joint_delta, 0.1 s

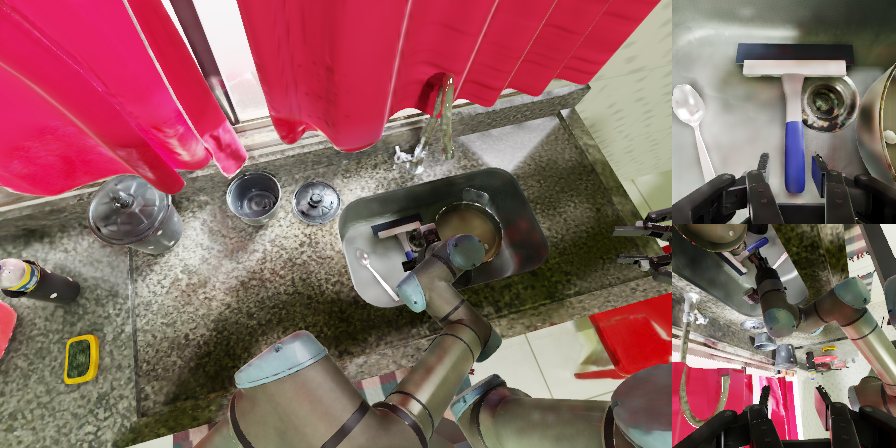R joints 15 -85 90 -36 -54 -158, 354 -512 356, 39 82 -41, -89 45 5, 45. L joints 26 -31 69 -130 -77 114, 513 -316 -113, 23 6 -97, 5 -100 -5, 44. Camera 289 -16 919, 36 -9 -93, -25 -97 0

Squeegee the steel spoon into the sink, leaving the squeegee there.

R500500500500500500499 L513446506542499512501
